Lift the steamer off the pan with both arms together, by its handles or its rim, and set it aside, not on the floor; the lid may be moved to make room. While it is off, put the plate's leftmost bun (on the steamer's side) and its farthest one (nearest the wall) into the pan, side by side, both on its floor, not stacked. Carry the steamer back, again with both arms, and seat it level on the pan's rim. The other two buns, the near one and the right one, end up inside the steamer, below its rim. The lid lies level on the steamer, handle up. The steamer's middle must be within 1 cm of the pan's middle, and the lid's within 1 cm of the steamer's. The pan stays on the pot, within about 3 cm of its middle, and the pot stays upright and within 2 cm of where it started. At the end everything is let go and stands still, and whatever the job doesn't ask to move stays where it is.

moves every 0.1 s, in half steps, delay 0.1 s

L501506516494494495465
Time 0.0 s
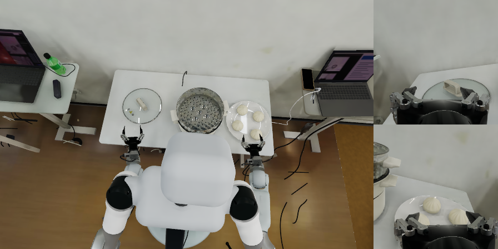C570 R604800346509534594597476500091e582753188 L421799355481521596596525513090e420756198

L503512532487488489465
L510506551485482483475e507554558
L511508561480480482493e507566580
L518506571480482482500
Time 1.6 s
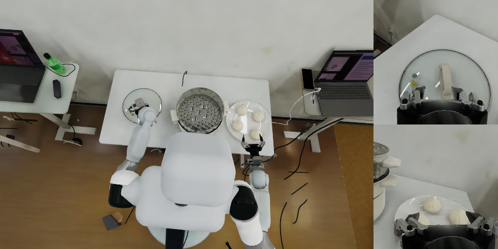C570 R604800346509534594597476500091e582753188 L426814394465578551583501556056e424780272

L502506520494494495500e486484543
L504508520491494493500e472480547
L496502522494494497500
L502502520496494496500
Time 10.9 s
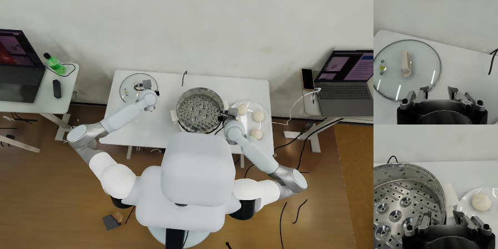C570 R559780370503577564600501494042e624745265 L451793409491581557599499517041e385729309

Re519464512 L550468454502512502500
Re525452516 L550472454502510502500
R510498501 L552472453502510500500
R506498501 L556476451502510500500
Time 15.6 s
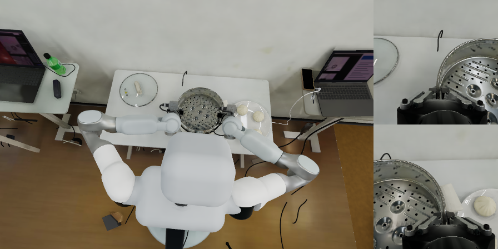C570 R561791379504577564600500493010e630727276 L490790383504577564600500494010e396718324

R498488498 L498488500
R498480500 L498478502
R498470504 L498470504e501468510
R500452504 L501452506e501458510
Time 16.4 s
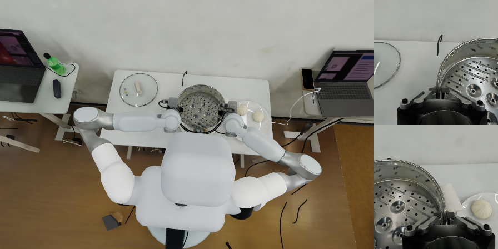C570 R560782379504577564600500493010e630725277 L490781383504577564600500494010e396711326

R500496502 L500494504
R500496502 L500494504
R500496502 L500494502
L500496502
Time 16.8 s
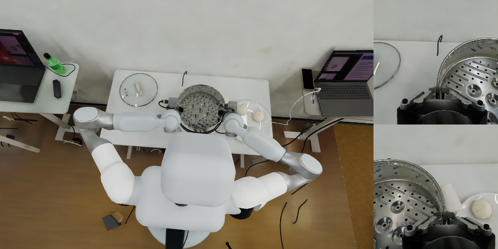C570 R560782379504577564600500493010e631724278 L490781383504577564600500494010e396710326

hold
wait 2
R478500504500494500491 L477498492500494500490
R458500508500490500491 L456498484500490500490
R441502509500486500491 L442500477500486502490
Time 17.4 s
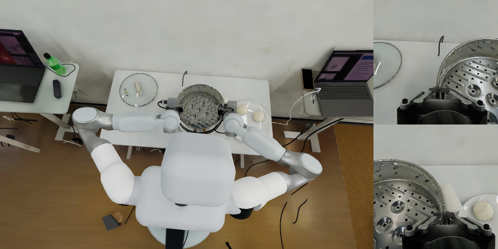C570 R559781379504577564600500494010e630724278 L489780382503577564600500495010e395710325

R437504509500484500491 L438504475500484502490
R435504510500484500491e479500542 L437504473500486502490e468478475
R435504510500486500491e478496546 L436504473500486500490e466472473
R435500512500486500491 L436500475500486502490
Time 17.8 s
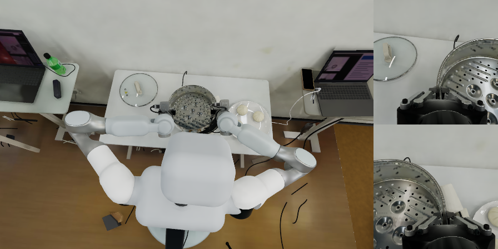C570 R546781381496576564600501505010e626726286 L475781377496577564600500506010e388708319

R433500512500484500491 L438500475500486502490
R433500514500484500491 L437500473500486502490
R433502512500486498491e472492549 L437502473500484500490
R433502512500486498491e470486551 L439504473500484500490e473478470
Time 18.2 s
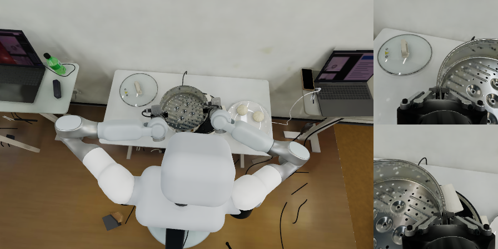C570 R533781383489576564599501515010e622726293 L463780372490576564599500516010e381705313

R433500512500484498491 L441504473498486502490e475476470
R433500512500484500491 L441500473498486502490
R431500512500486500491 L441502471498486500490
R431500512500486500491e466482547 L441504471500486500490
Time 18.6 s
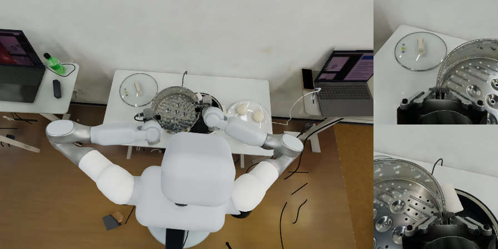C570 R520781385483577562597500526010e616725302 L452780367483577562597500526010e376703306

R431500512500486500491e466472549 L441504473500486502490
R433498512500486498491 L445504471498486502490e479484466
R429498512500486498491 L443504471498486500490e479482464
R427498512502484500491 L443502473498486500490
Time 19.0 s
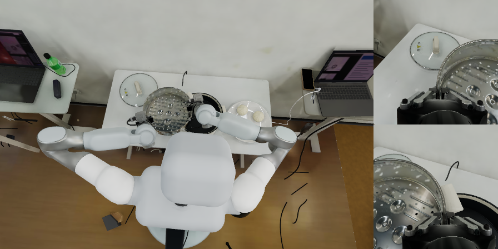C570 R507781387477577560594501535010e609722310 L441780362477576561593500536010e371701298

R427498512502484500491e460470544 L445504473498484500490
R429500512500486500491e458460546 L447504470498484502490
R429498514502486498491 L447504472500486502490
R427502512502484500491 L447510470500486500490
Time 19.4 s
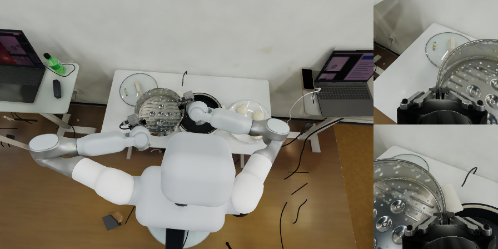C570 R493781389471577557590501544010e602718318 L430780357470576558589500545010e366699290

R425508510500482500491e451472538 L449514468498484500490
R427514512500482498491e449464538 L453518468498482500490
R427512516502482498491 L455520470498482500490
R427522514502482498491 L457528470498482500490
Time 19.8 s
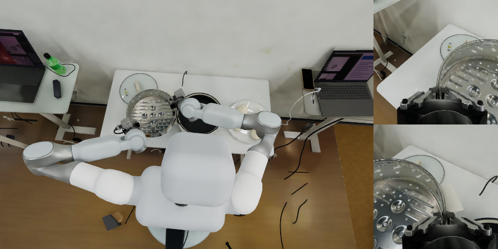C570 R479783391464577553583501555010e592714324 L420782352464576554583500556010e364700282

R429528512500482500491e442478529 L459534469498482500490
R435538510500484500491e444476527 L461542471496484500490
R443538509502488498491 L464544479498488500490
R452546502502494498491 L467552485498494502490
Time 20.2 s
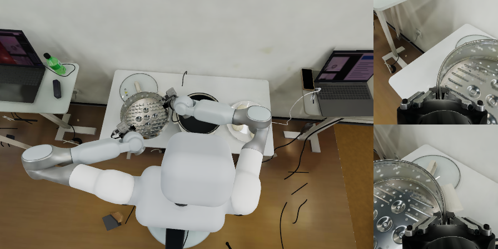C570 R467789393458577549577501564010e583711329 L412788348458576549576499565010e363700279

R460552497 L467556487
R467560493e461514509 L471562486
R471560492e464516507 L475564488
R479562494 L483566489
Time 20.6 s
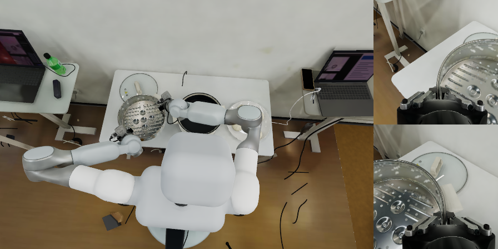C570 R460799393458577549576500565010e575715331 L407798346457576549575499566010e363701278

R484564495 L485566491
R490566495 L489568491
R492564495 L493566493
R494560495 L495562492
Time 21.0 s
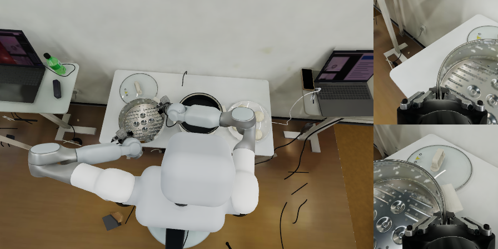C570 R458811393458577549576500565010e571720331 L405810346457576549575499567010e364704282

R494552495 L495554492e507528513
R496542496e491536491 L497544492e504528504
R496526496e495528490 L497528494
R496522496 L497522494
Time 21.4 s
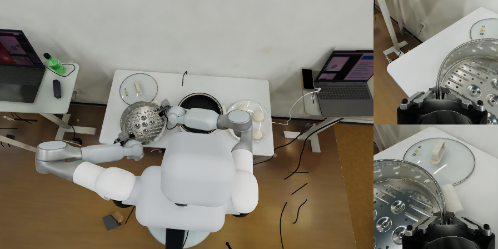C570 R458820393458577548575500566010e569725330 L405819346457576548575500566010e366709285

R496520498 L498522496
R496522498 L498524496
R496520496 L499522494
R496518496 L499520494e499516492
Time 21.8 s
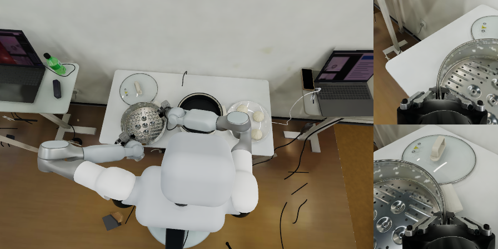C570 R458823393458577548576500565010e568728329 L405822346457576548575500566010e366711286

R496518496e497522492 L497520494e499518490
R496518496e497524490 L497520494
R496514496 L498514496
R498508498 L500508496
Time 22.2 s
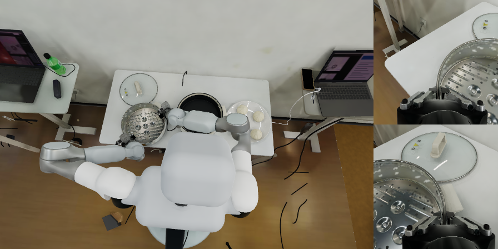C570 R458826393458577548575500566010e567731328 L405825346457576548575500566010e367713286

R496504498 L500506496
R496504498 L500506496
R496502498 L500506496
R498502496 L499506494
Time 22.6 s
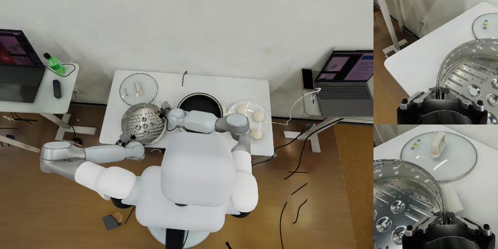C570 R458827393458577548576500565010e567731328 L404826346457576548575500566010e367714286

R498502496 L499506494
R498502496 L500504496
L500504496
L499506494
L499506494
L499504494
L499504494
R498500498500500500532 L500506496498500500531
R498500498500500500532 L500506496498500500531
R500500500500500500527 L501504494498500498525
R507498507500500500509 L504502496498502498508
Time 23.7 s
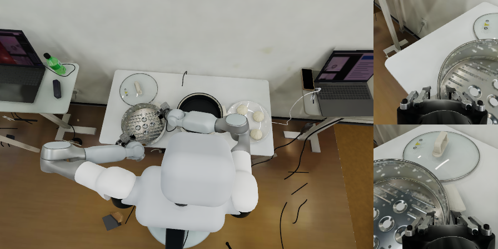C570 R457827392457577548575500566036e567731328 L404826346456576548574500567036e367714286

R507498507
R509498509
R507498507
R504500506
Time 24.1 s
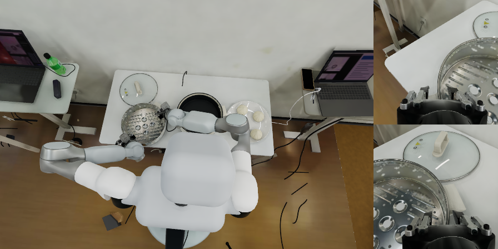C570 R457827392457577548575501566041e567731328 L404826345457577548575501566040e366713286

R506468499 L509484489
R510438495 L518466478
R519402492 L533444467
R533388491502502502500 L541432460
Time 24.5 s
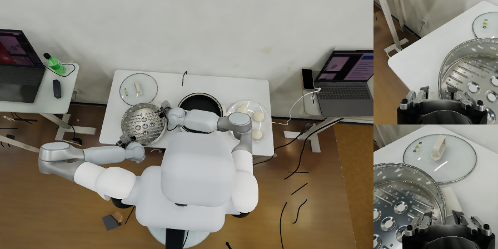C570 R459820391458577548575500566041e571728328 L406822342457577547575501566040e366713285

R540400495 L530458475e494504482
R540420495500502502500 L513486493e497510486
R542432494
R528452498
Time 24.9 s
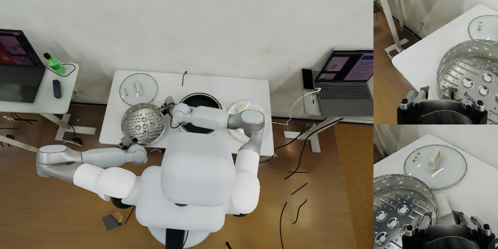C570 R466802389458577548576501565041e581719328 L411815338457577548575501566040e365712282

R534456495502502500500
R545454488e540448495
R549444490500504502500e547436490
R560448493502504500540
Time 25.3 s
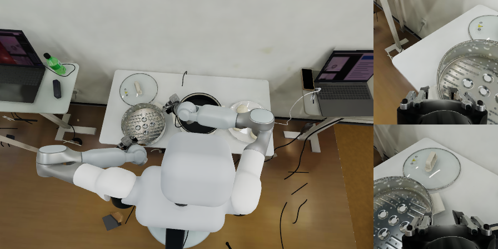C570 R473793387459577549577501564041e589713326 L411815338457577548575501566040e365712282

R563456489502502500540 Le499510492
R569466486500502500540 Le499512490
R569470488500502500521e557456467
R571476488500504500509e555456465
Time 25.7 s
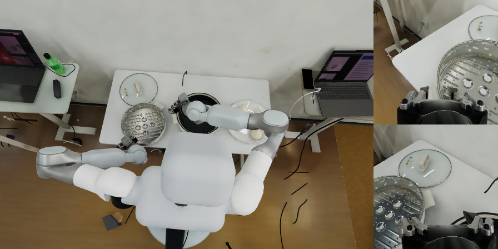C570 R485786385460577550578501563085e600705321 L411815338457577548575501566040e365713281

R575480488
R575488484
R577494483
R577498483500504500500
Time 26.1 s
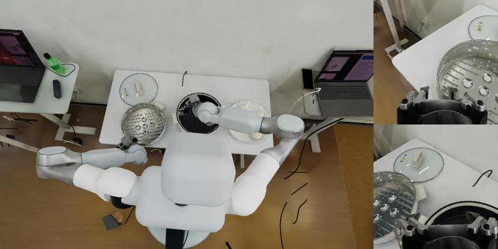C570 R499782382460577550579500562090e611699314 L411815338457577548575501566040e365713281

R577498485e550474450
R575500484e548472446 Le499510492
R579498485500504500500 Le499512490
R577498485
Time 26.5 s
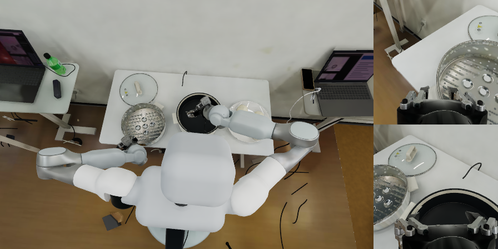C570 R513782379461577551579500561090e620695303 L411815338457577548575501566040e365714280

R577498483
R577498483500504500500
R577500483
R575500484
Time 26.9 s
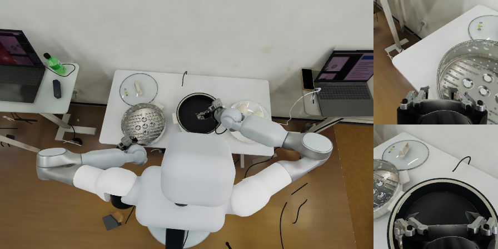C570 R528782376462577551580500560090e629694291 L411815338457577548575501566040e365714279

R575500484500504500500e530488433
R575500484e528488431
R575500484502504500500
R577504485
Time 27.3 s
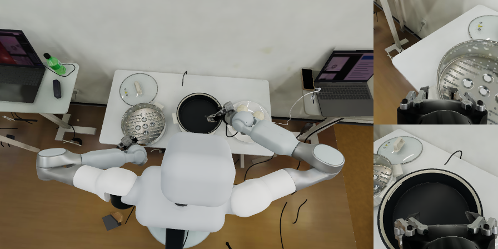C570 R542783372462577552581500559090e635693278 L411815338457577548575501566040e364714279

R575510482498504500500 Le499510492
R575514484498506500500 Le499512490
R575516488
R573522486
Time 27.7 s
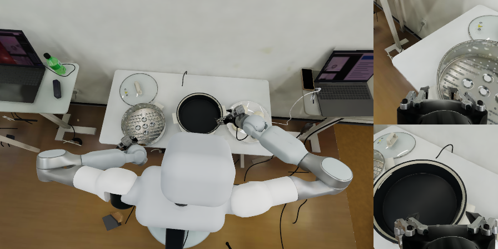C570 R556785369463577552582500557090e638694266 L411815338457577548575501566040e364715278

R573526486500506502500
R571532486
R569540482
R565544484
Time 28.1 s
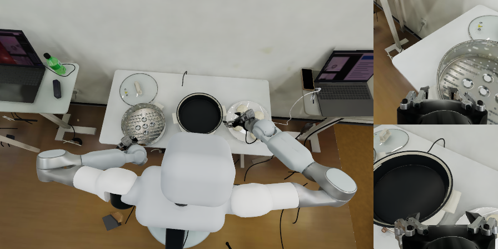C570 R567789367464576553583500556090e640695257 L411815338457577548575501566040e364715278

R563546483498504500500
R559550483
R557554483498504500500
R555556483 Le499510492
